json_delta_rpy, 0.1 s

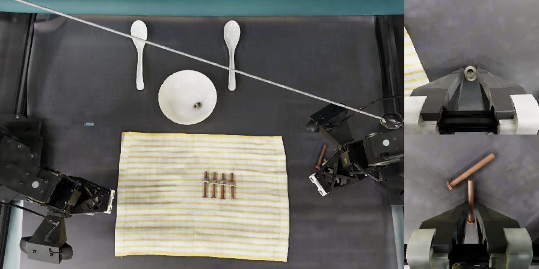R -22 -280 15, 0 -1 -100, 54 -84 1, 4. L -90 262 15, -1 -1 -100, 14 99 -1, 14. Camera -162 6 797, 27 1 -96, 2 -100 -1

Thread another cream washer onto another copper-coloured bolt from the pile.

{"right": {"position": {"x": 0.2, "y": 0.5, "z": 10.5}, "grip": 0.00}, "left": {"position": {"x": 1.3, "y": -1.9, "z": 9.1}, "rotation": {"roll": 0.1, "pitch": 0.0, "yaw": 0.9}, "grip": 0.00}}
